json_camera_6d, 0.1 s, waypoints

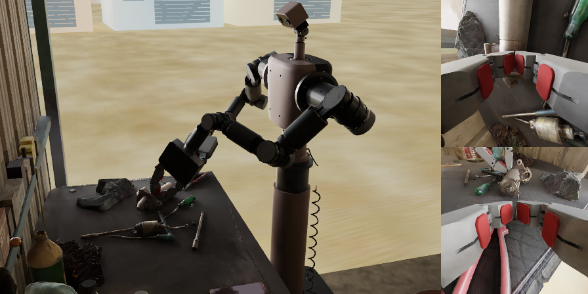R -173 130 2030, -37 67 -65, -92 -14 37, 9. L -249 193 1809, -50 67 55, 72 68 -17, 11. Base. Camera 856, 0 -94 -34
{"right": {"position": [-0.173, 0.130, 2.030], "rotation": [-0.156, -0.732, -0.663, -0.916, -0.144, 0.374], "gripper": 0.009}, "left": {"position": [-0.249, 0.193, 1.809], "rotation": [0.482, -0.305, 0.821, 0.716, 0.677, -0.168], "gripper": 0.011}, "base": [0.000, 0.000, 0.000]}

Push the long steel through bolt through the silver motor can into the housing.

{"right": {"position": [-0.173, 0.131, 2.030], "rotation": [-0.162, -0.732, -0.662, -0.916, -0.137, 0.376], "gripper": 0.007}, "left": {"position": [-0.249, 0.195, 1.810], "rotation": [0.482, -0.303, 0.822, 0.719, 0.674, -0.173], "gripper": 0.011}, "base": [0.000, 0.000, 0.000]}
